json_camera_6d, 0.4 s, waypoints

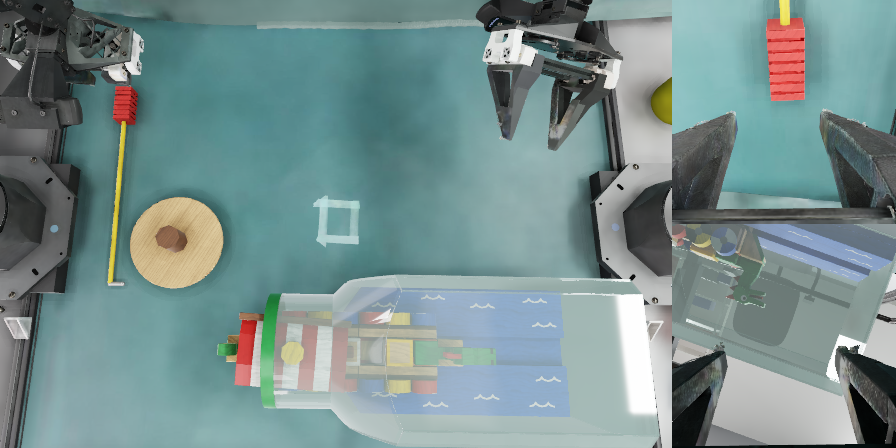R 225 -106 522, -19 95 25, 93 9 35, 60. L -316 -202 632, -1 14 99, -100 -4 -1, 45. Camera 667, 1 -21 -98
{"right": {"position": [0.225, -0.106, 0.522], "rotation": [-0.312, -0.302, 0.901, 0.931, 0.093, 0.353], "gripper": 0.060}, "left": {"position": [-0.316, -0.202, 0.632], "rotation": [-0.035, 0.989, -0.144, -0.999, -0.036, -0.006], "gripper": 0.045}}

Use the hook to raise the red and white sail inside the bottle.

{"right": {"position": [0.224, -0.106, 0.522], "rotation": [-0.314, -0.301, 0.901, 0.930, 0.096, 0.356], "gripper": 0.060}, "left": {"position": [-0.320, -0.196, 0.658], "rotation": [-0.014, 0.986, -0.165, -1.000, -0.016, -0.011], "gripper": 0.046}}
